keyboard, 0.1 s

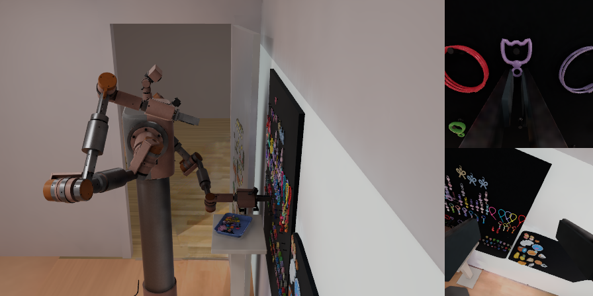R -96 372 1279, 93 35 11, 22 -27 -94, 78. L 231 911 1773, 100 1 0, 0 -1 -100, 7. Camera 2194, 0 34 94, 100 0 0

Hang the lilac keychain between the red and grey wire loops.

L> d2 f1 x7
